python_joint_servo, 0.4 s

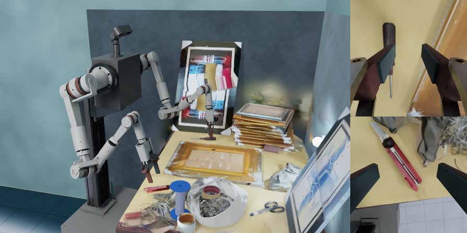R joints 114 -71 -82 -118 22 126 2, 400 -404 69, 30 0 -96, -1 -100 0, 78. L joints -115 -105 118 -99 8 126 -50, 515 223 55, 7 6 -100, 40 -92 -3, 39. Camera 944 -1618 866, -32 88 -34, 94 34 0
right.servo_j([1.991, -1.245, -1.428, -2.059, 0.379, 2.195, 0.043])
right.gripper.move(0.078)
left.servo_j([-2.000, -1.837, 2.060, -1.732, 0.134, 2.203, -0.880])
left.gripper.move(0.039)

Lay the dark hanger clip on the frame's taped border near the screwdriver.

left.servo_j([-2.186, -1.975, 2.043, -1.349, 0.041, 2.067, -1.145])
left.gripper.move(0.040)
